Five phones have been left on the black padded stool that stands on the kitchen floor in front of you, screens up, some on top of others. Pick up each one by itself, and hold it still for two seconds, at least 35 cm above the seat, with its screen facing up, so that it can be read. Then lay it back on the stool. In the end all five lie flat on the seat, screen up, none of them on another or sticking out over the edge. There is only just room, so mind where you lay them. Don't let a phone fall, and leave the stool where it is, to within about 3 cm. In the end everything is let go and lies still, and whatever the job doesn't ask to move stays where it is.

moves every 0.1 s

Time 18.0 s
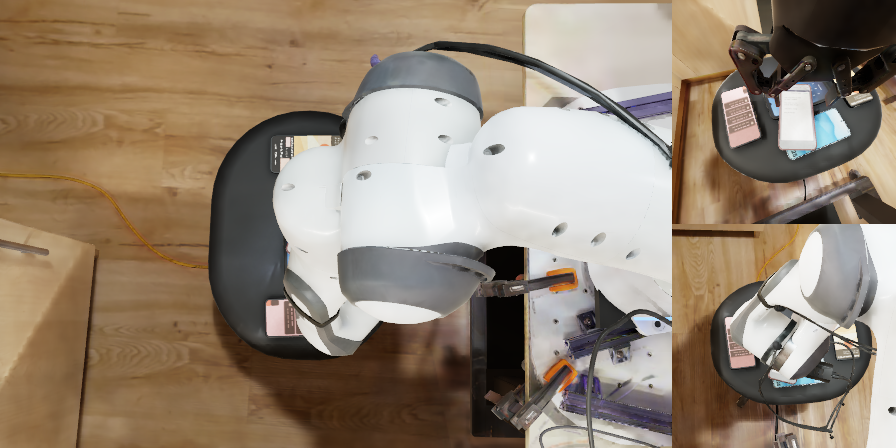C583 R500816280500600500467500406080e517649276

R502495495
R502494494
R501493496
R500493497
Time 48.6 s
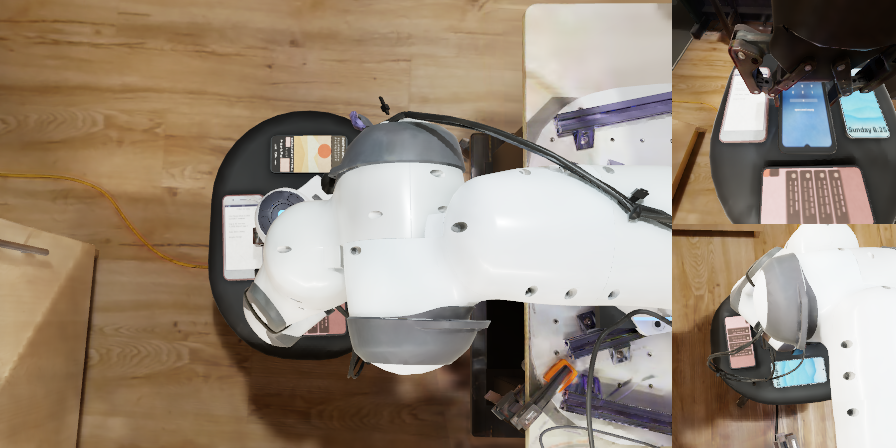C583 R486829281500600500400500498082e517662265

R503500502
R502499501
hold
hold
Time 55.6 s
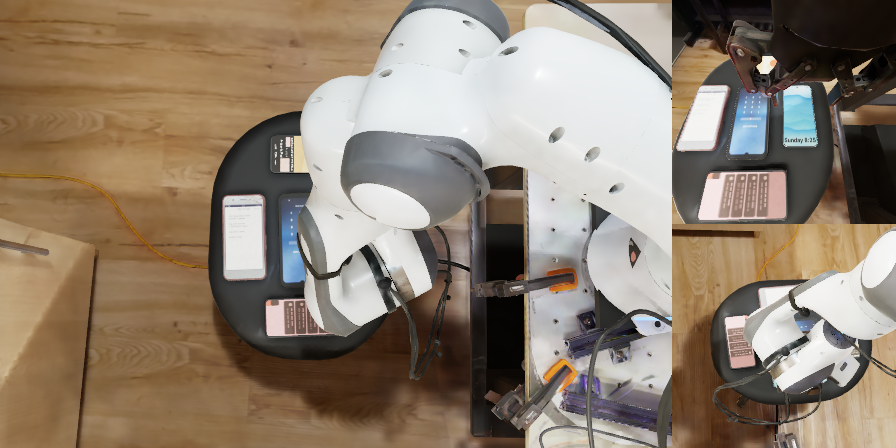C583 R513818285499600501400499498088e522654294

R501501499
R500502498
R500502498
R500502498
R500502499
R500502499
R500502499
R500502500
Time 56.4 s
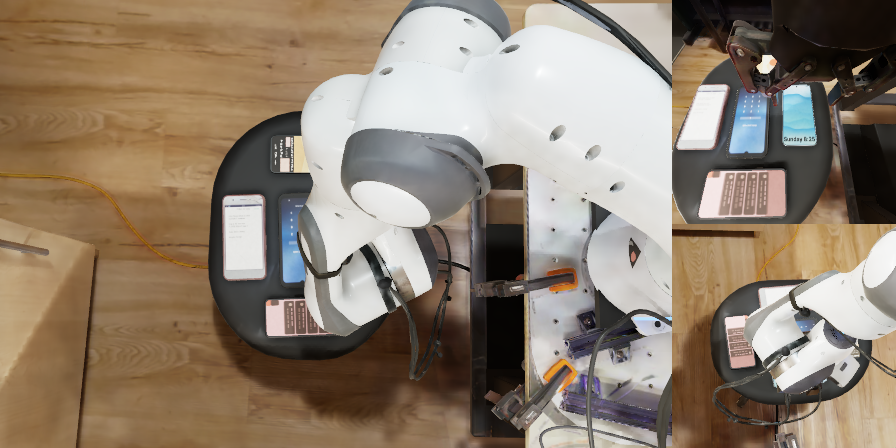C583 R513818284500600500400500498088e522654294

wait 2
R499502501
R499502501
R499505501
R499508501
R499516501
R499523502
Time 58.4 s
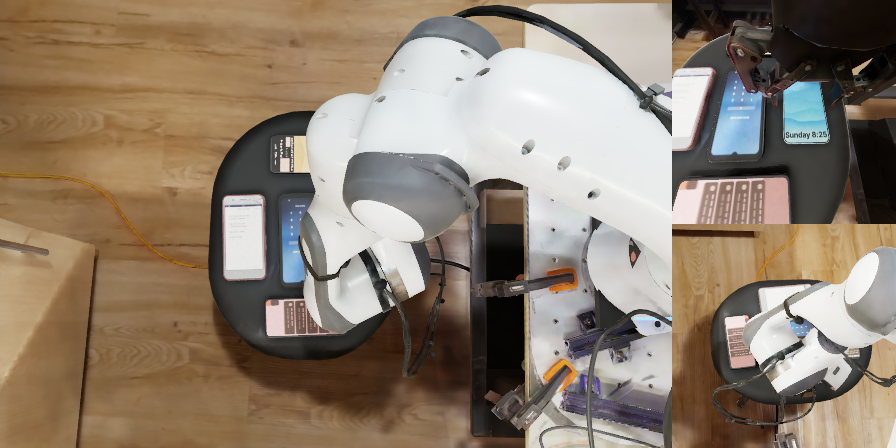C583 R512831284500600499400500499088e523667292

R500505503
R501504502
R501503501
hold
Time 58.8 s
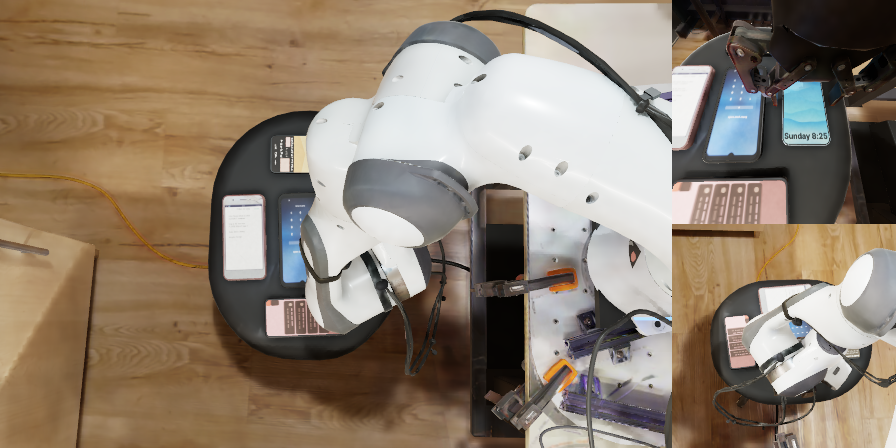C583 R513833285500600500400500497088e522668291

hold
hold
hold
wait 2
R500499500500501501460
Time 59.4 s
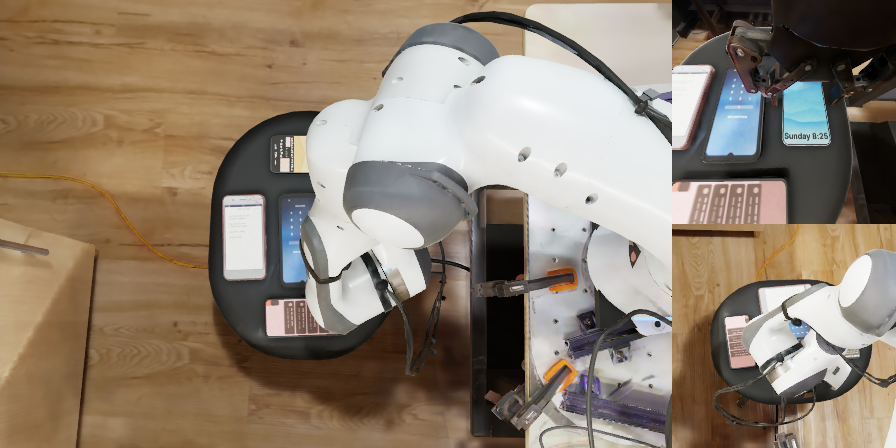C583 R513833285500600500400500497086e522668291

R500499500500501501460
R500499500500501500460
R502499500500501500460
R502501500500501500460
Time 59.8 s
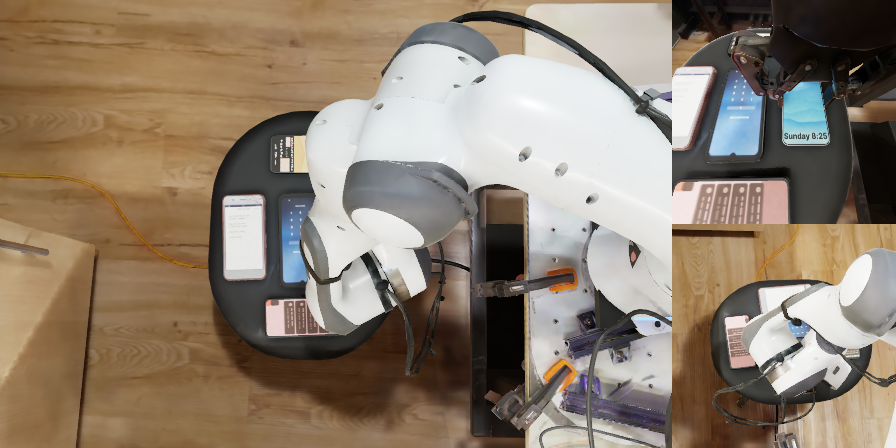C583 R512832285499600500400499498071e522667291

R502501500500501500460
R502496500500501500460
R502491500
R502477500
R502463500
R501440500e495440506
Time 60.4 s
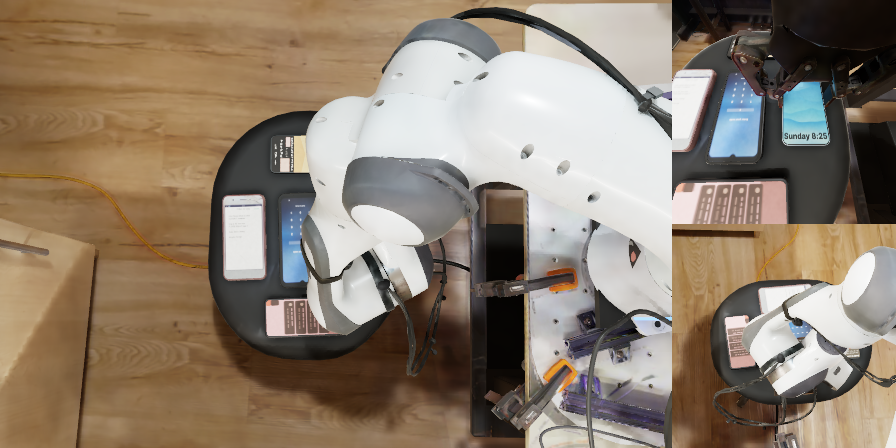C583 R513830285499600501400499498071e522664292

R500421498e496421505
R500402498
R503389499
R506382498
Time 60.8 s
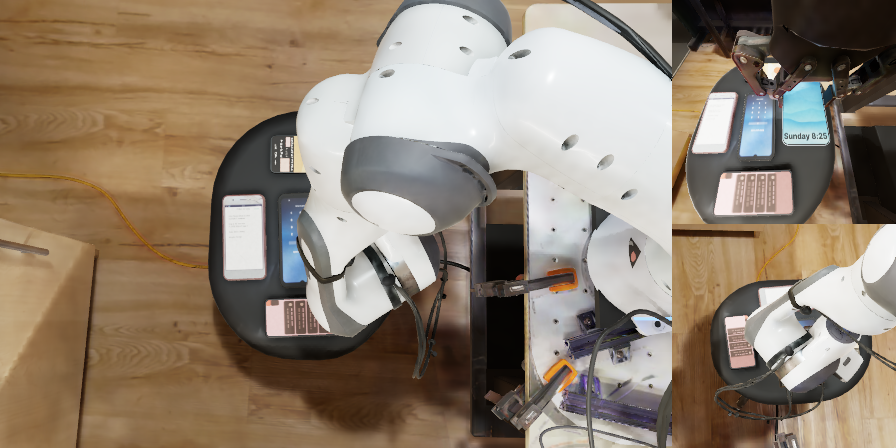C583 R510810286498600501400498499071e522645292

R510380497
R513380496498500498490
R514380495
R514380495
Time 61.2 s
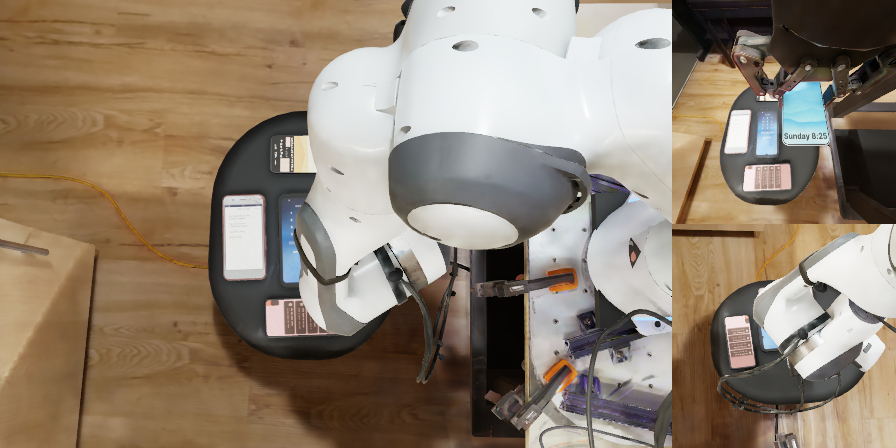C583 R510781287499600500400499500071e529615285

R513380495
R511386492499500500490
R510393487
R511413482497501501490
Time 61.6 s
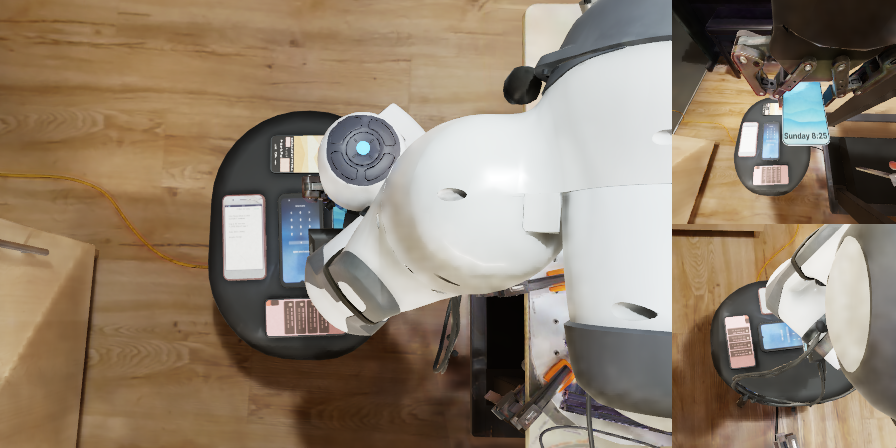C583 R509752290500600503400500499071e546588264

R514432482496501500490
R515455484496501500490
R512470487496501500490
R509482489496501501490
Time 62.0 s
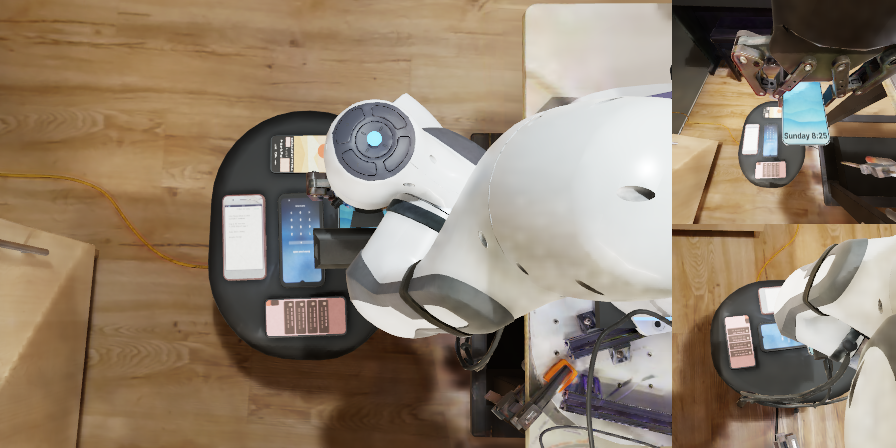C583 R512740288500600503400500499071e562578261

R505488490497500501490
R503492490497500501490
R502493490
R501493490
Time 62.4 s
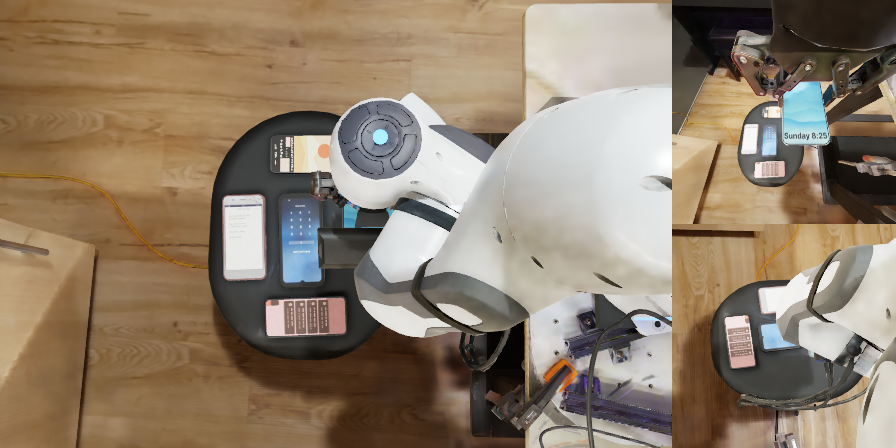C583 R513739288500600502400500500071e564577262

R500492491497500501490
R500493492
R500494494
R500496497
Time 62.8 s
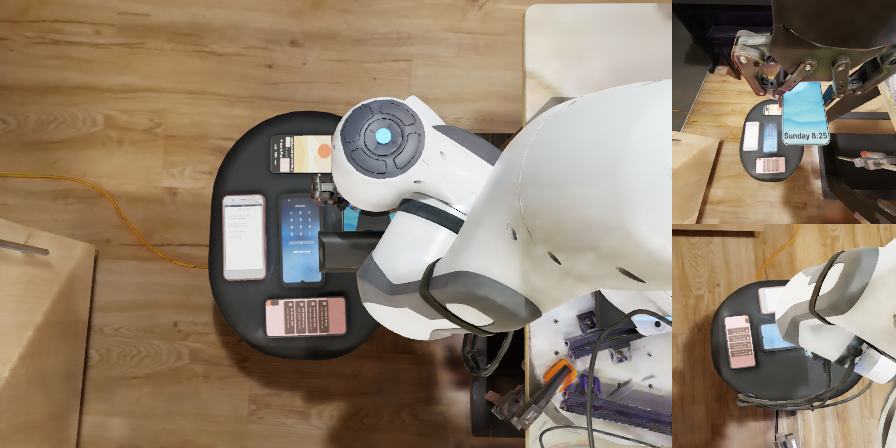C583 R513737286499600500400499500071e566576262

R500498499
hold
hold
R500502501
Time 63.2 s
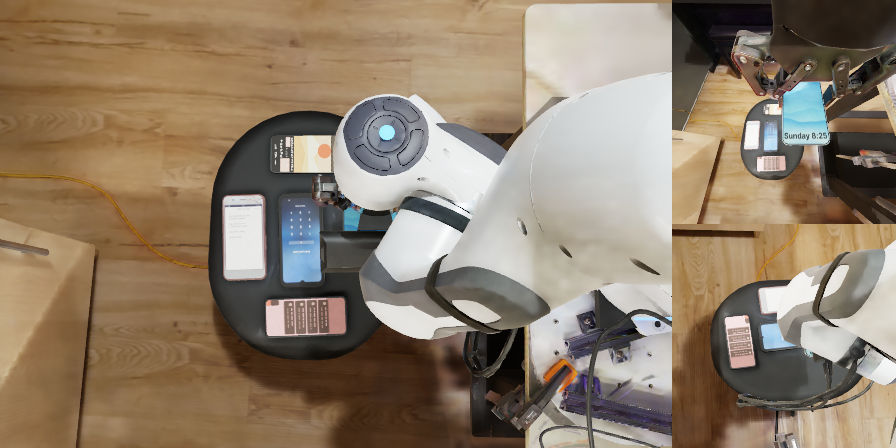C583 R513737285499600499400499500071e567576263

R500502501
R500502501
R500502501
R500502502
R500502502
R500502502
R500502502
R499501501
R498501501
R498500501
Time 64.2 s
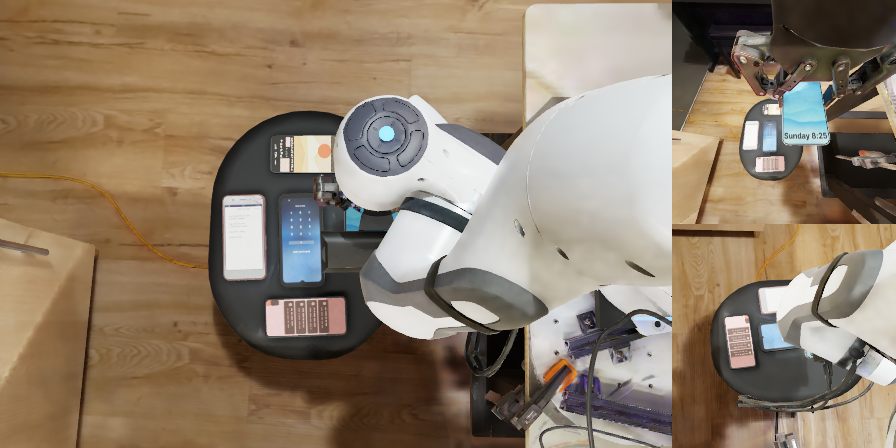C583 R514737285500600499400500500071e567576263

R497500501
R497500500
R497500500
R498500500
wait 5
R500506500
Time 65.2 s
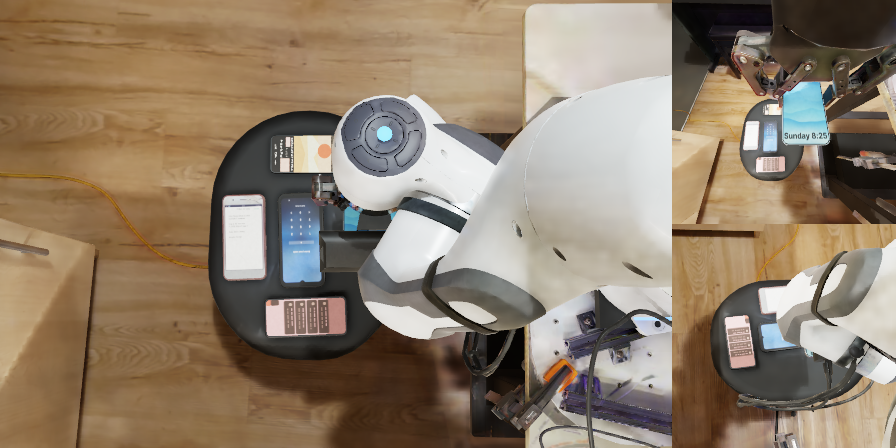C583 R513737285500600500400500500071e567576263

R500513500
R500531501
R500547505
R501569508
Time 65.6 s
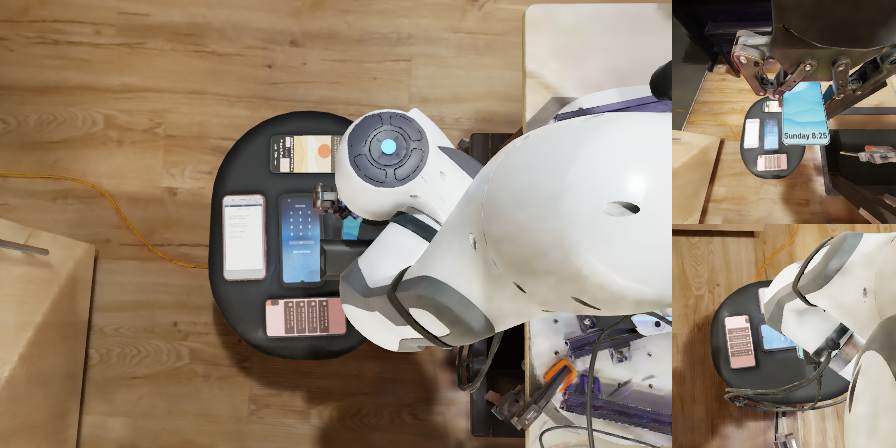C583 R513744283498600499400498502071e558581263

R501586509
R502599509
R501606507
R501609505499501499490
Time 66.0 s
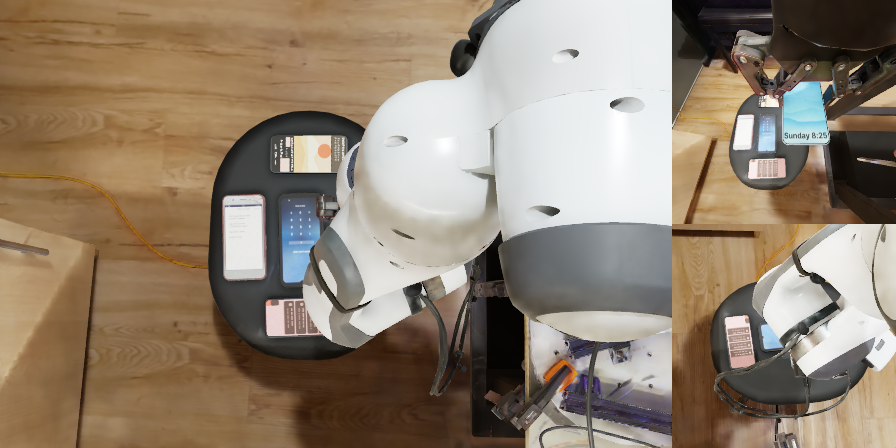C583 R514768284499600501400499500071e536601277

R501610504
R500609503
R500608502
R499601502e483606516
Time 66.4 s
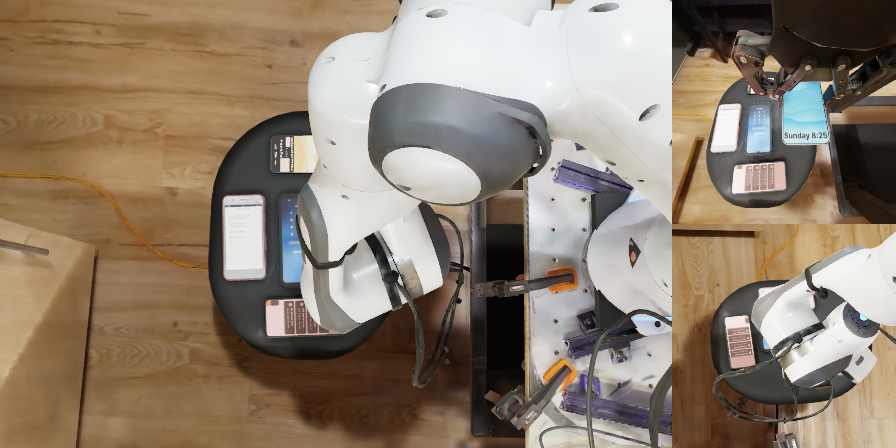C583 R514794284500600498400500503071e525630296

R498595503e488596502
R498580507
R499567509504499500490
R498551509504499500490
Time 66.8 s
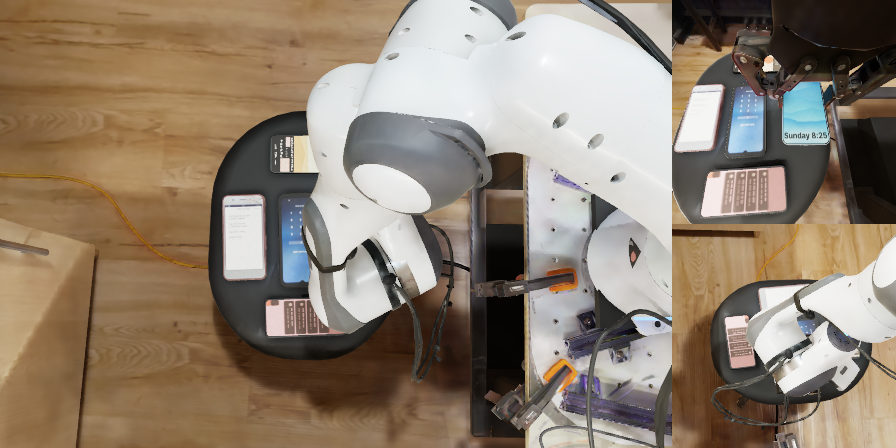C583 R515818283500600497400500502071e523654297

R497540508503499501490
R498530507
R500524507
R502519508e499515490
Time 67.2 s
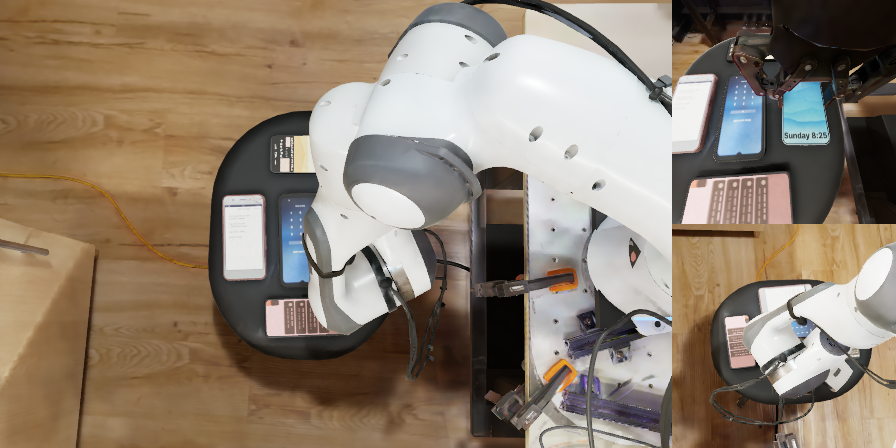C583 R513829283498600498400498503071e523665295

R503515508e498511489
R504512507502498499490
R505509505501498498490
R505506504
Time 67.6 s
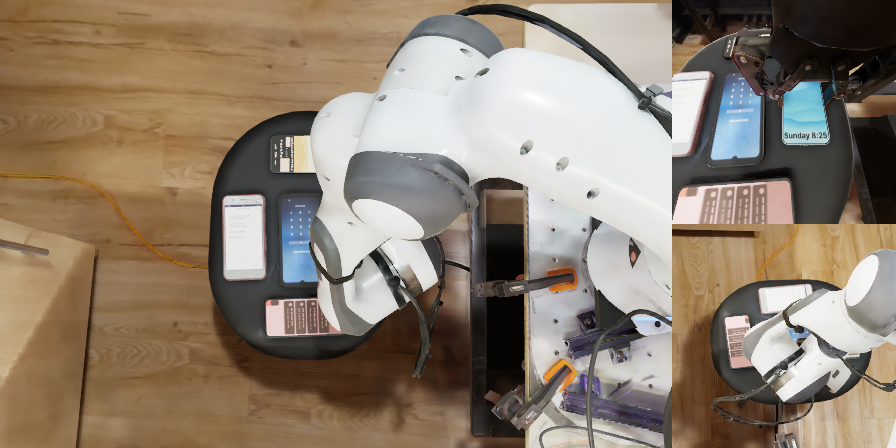C583 R513832284498600499400498503071e523667293

R504503504
R504503504
R504503504
R504503504
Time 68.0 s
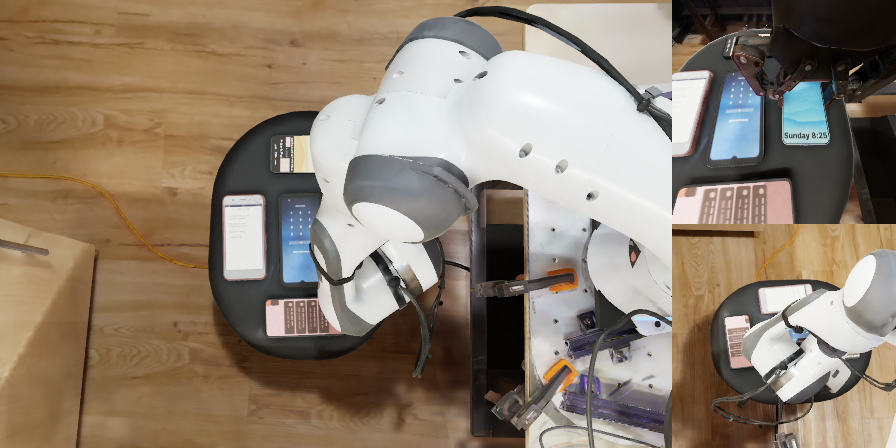C583 R513832284498600499400498503071e523667292

R504502504
R504502504
R504502504
R504502504
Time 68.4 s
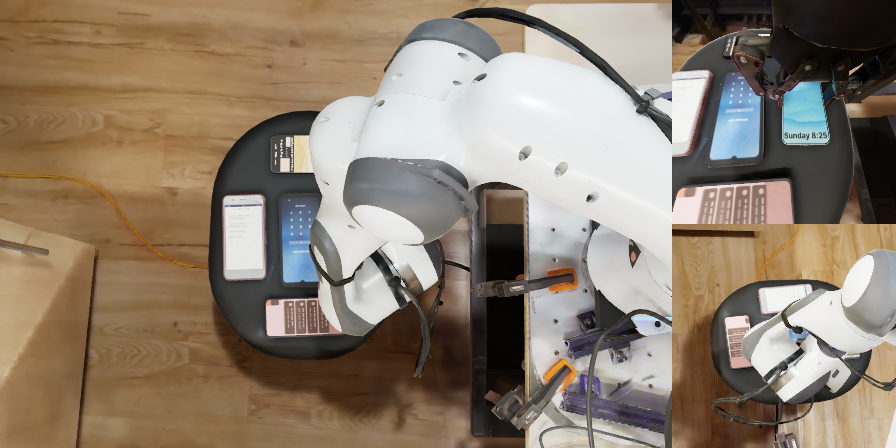C583 R513832284498600499400498503071e523667292

R504502504
R504502504
R504502504500498499514
R504502504500498499511
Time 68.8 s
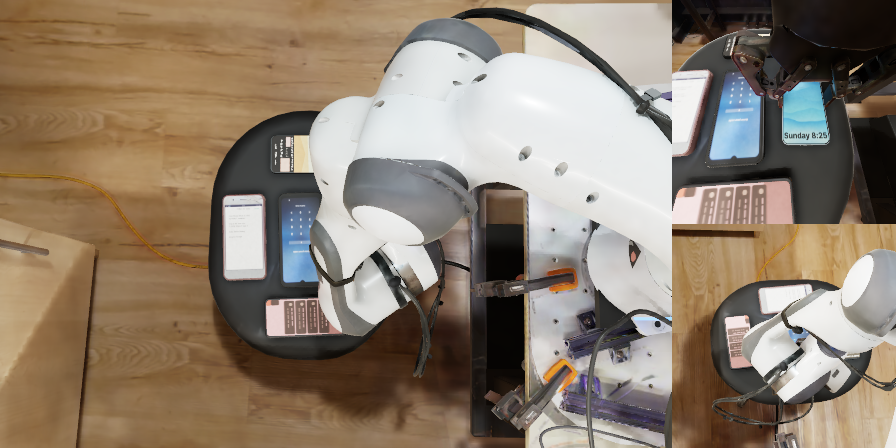C583 R513833284498600499400498502073e523667292

R504501504500498499511
R505501503500499499505
R503495501
R502489499
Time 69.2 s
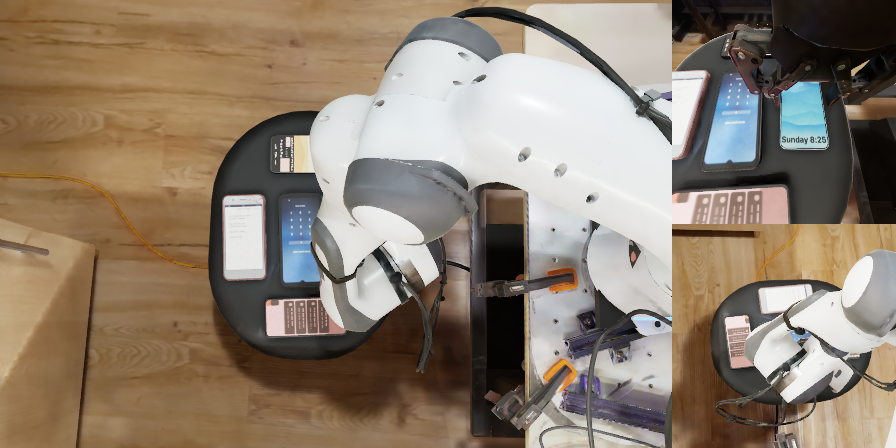C583 R514833286499600500400499501081e523667292

R499473501500496500500
R497458504500492500500e493456499
R492448513500481500500e493444498
R490443521501472499500
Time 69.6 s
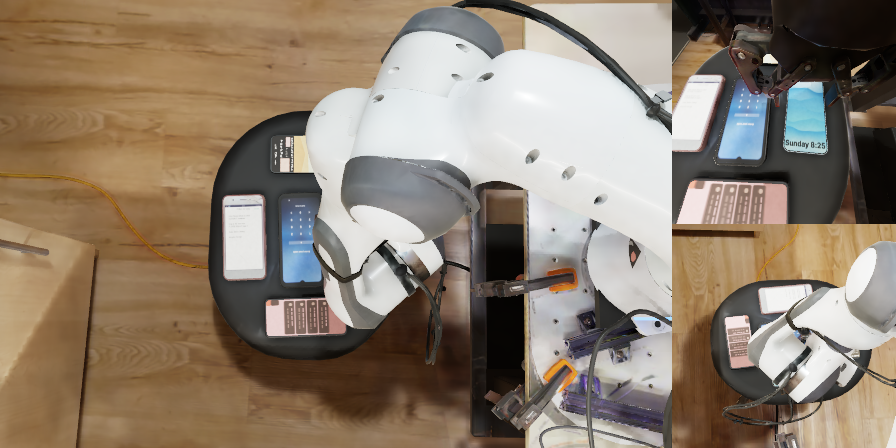C583 R510827288497600500401497490081e522661292

R490452525500466498500
R488463527500463497500
R488475527500460498500
R487484528500458498500
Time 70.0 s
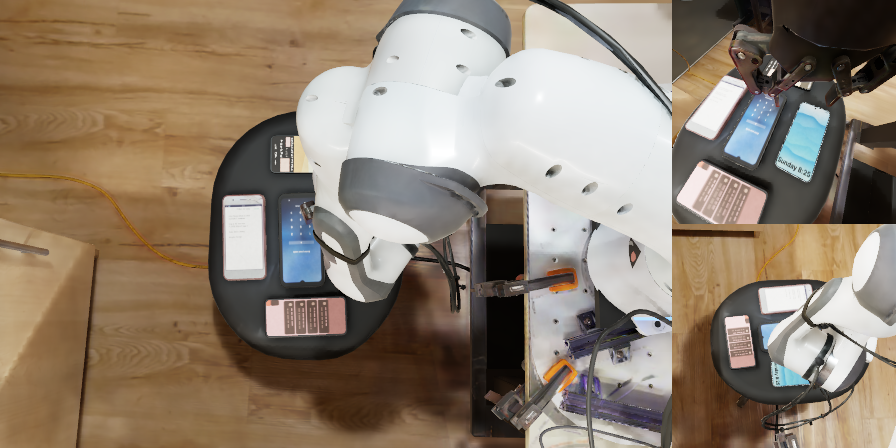C583 R505818297499600500410499456081e521651292

R487490528500458499500
R484493528500458499500
R480495529499458500500
R478495529499457500500
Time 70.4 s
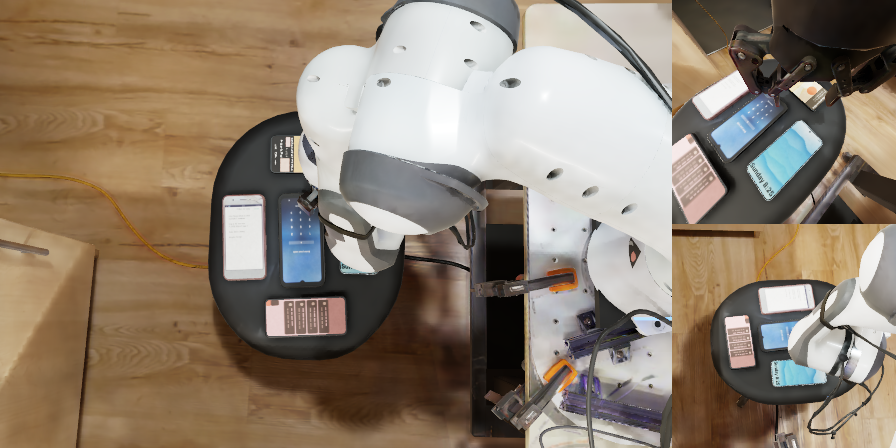C583 R501817306500600501436501423081e522649294

R476497530498458500500
R476499531498458501500
R477501529498460501500
R478504528498462501500
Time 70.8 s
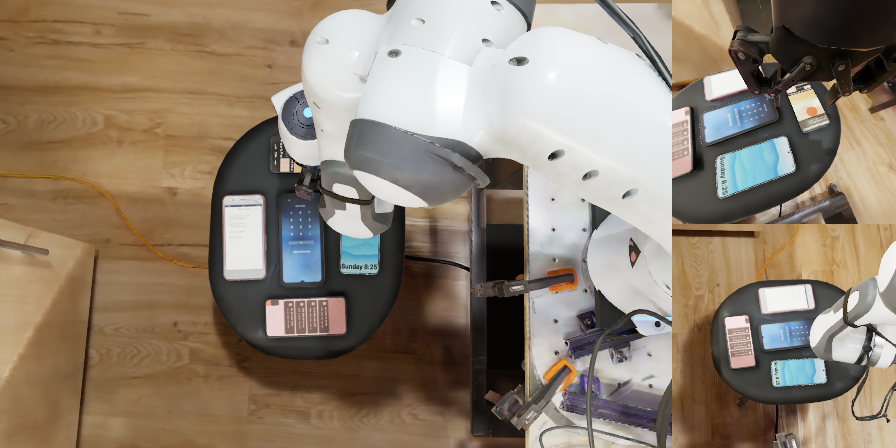C583 R495817315501600500472501404081e524649299

R482507521498469501500
R484508515498476502500
R487509507498484502500
R489508502498489502500e503510506
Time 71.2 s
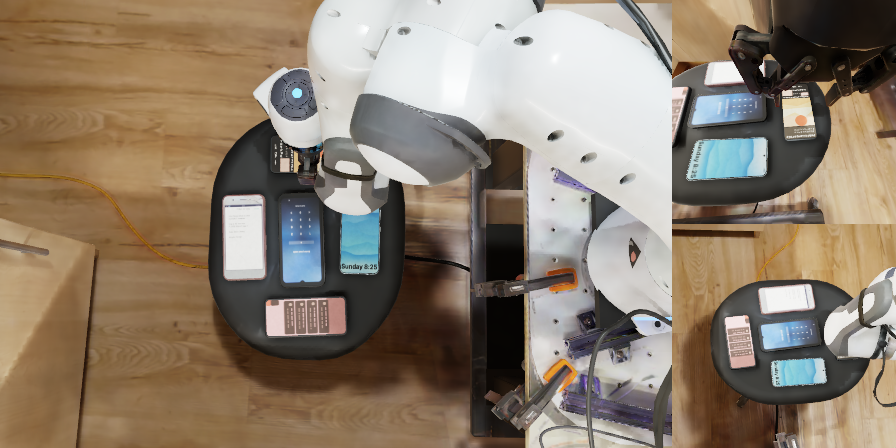C583 R492818321502600501495501400081e526651303

R491506498498493502500
R492504496498496502500
R492502495497498502500
R492501494497499502500
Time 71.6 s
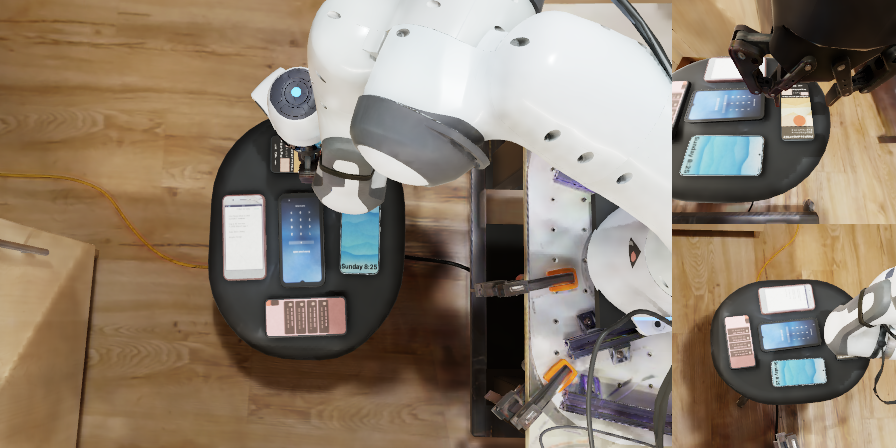C583 R491819322502600501499501400081e526652303

R492501494497499502500
R494501495498499502500
R497501497
hold
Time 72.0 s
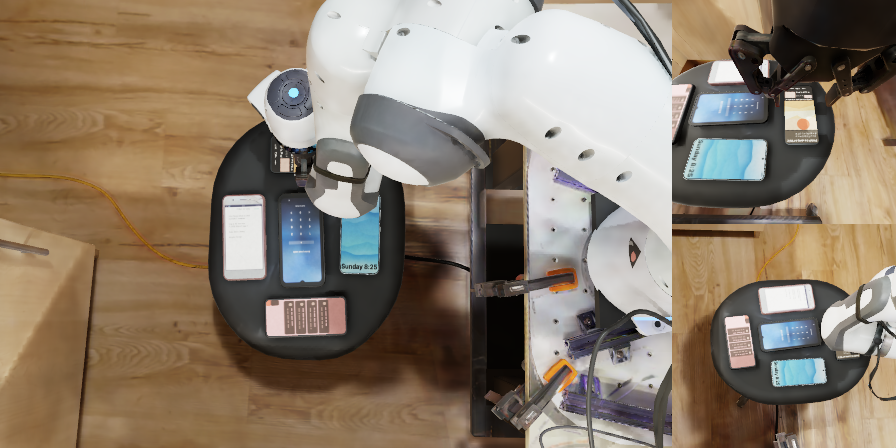C583 R490819320501600500499500400081e526652303

hold
hold
hold
hold
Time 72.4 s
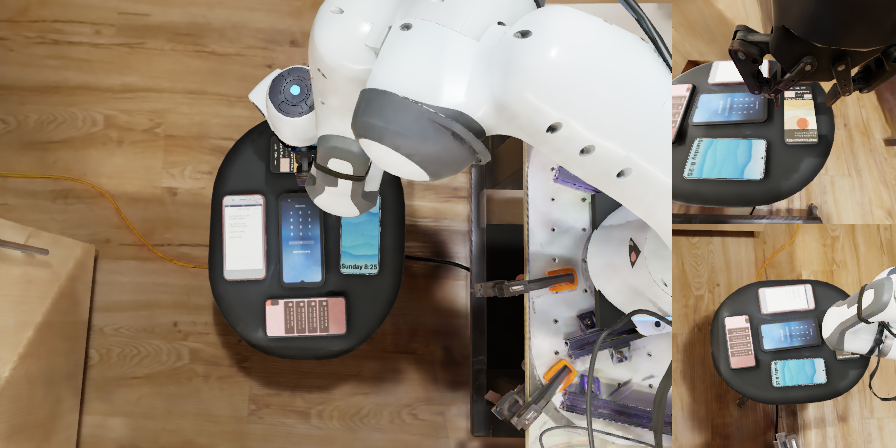C583 R490819321501600499499499400081e526653304

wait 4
R499504501500500501507
R500509501500500501507
R501518502500500500505
R501527504
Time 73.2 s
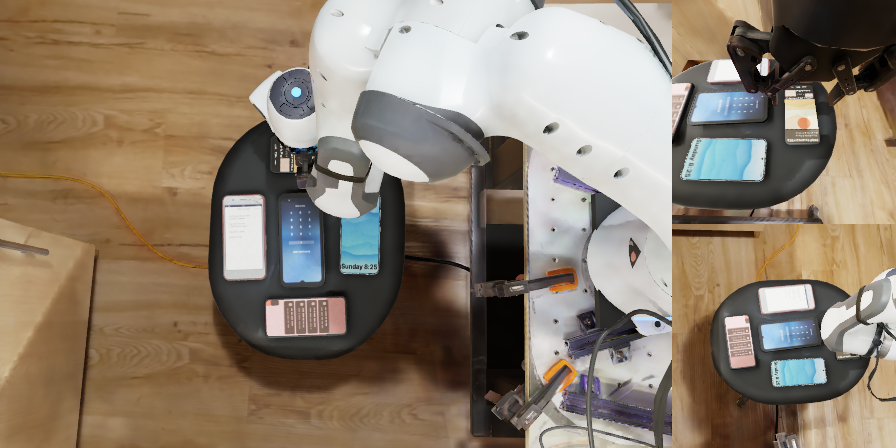C583 R490821320501600499499499400088e526655304

R501530504
R500531504
R499526504
R498521504
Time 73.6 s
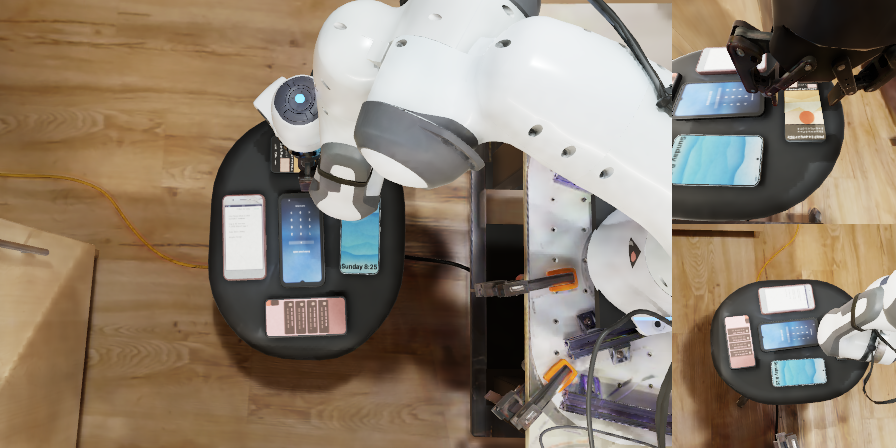C583 R491829321500600499499499400088e527662304

R498515503
R498511503
R499507503
R499504502
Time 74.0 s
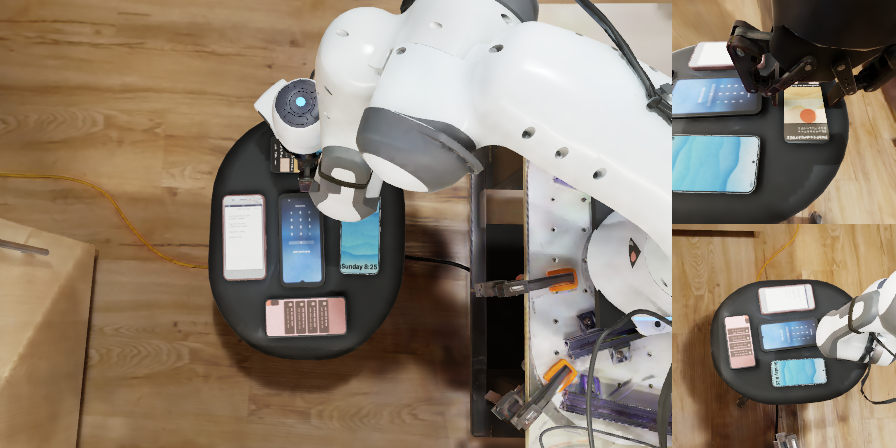C583 R490832321500600499499499400088e528666304

R500502502
R500501502
R501501501
R501501501
R502501501
R502501501
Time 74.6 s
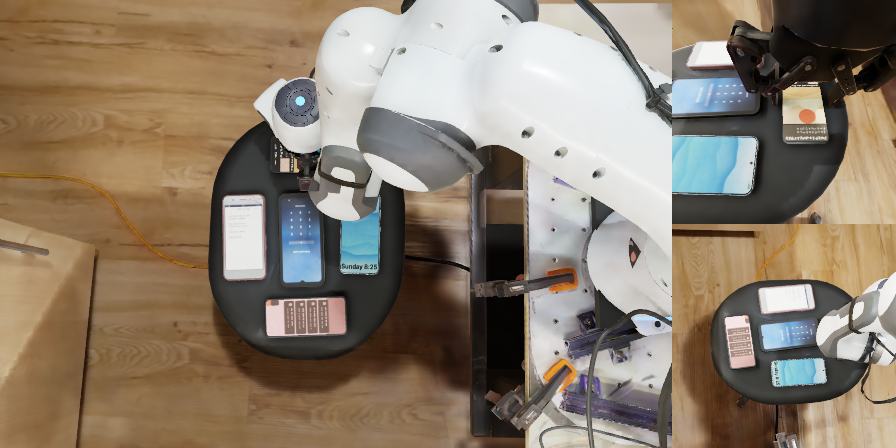C583 R490832321500600499499499400088e528666304

hold
hold
hold
hold
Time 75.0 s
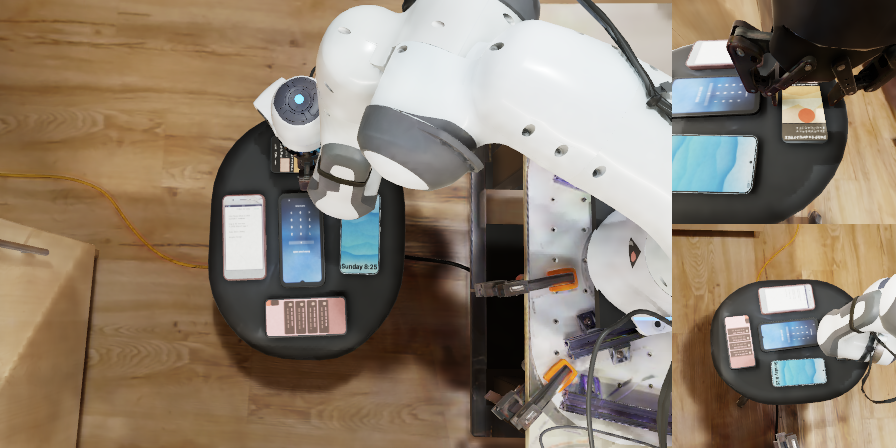C583 R490833322501600499499499400088e528666304

hold
hold
hold
R500500500500499500460
R500500500500499500460
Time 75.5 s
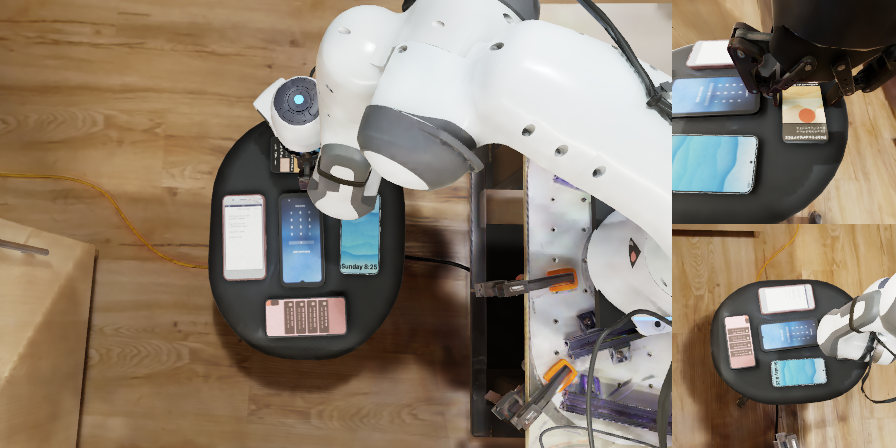C583 R490833321501600499500499400080e528666304

R500500500500500500460
R500500500500500500460
R501500499500500500460
R501500499500500500460
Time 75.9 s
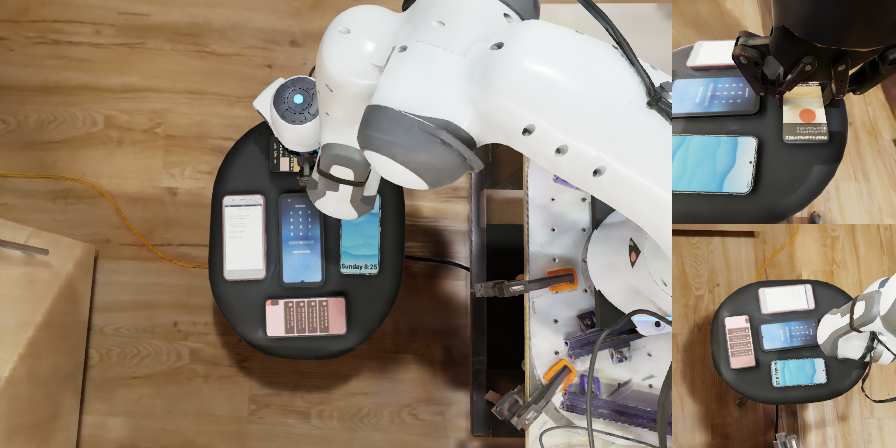C583 R490832322501600499500499400070e528666304

R501495499500500500460
R501491499
R501476499
R501462499
R501440499
R501421499
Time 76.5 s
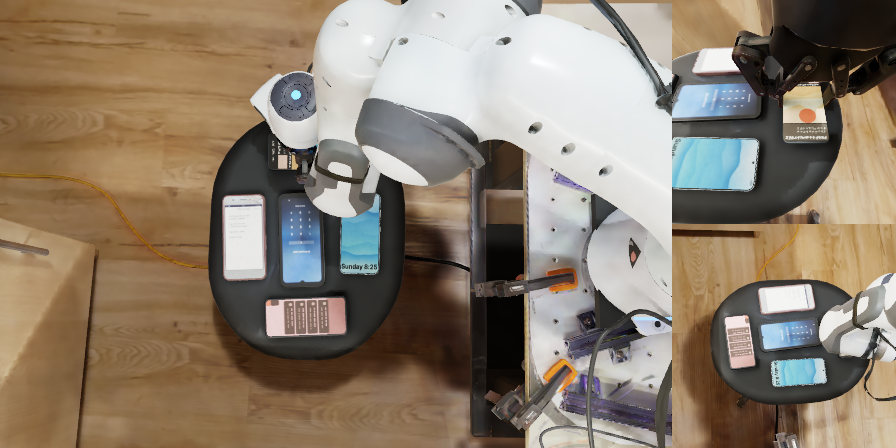C583 R489827322500600499500499400070e527660305

R503403498
R506391496
R510384494
R513382492
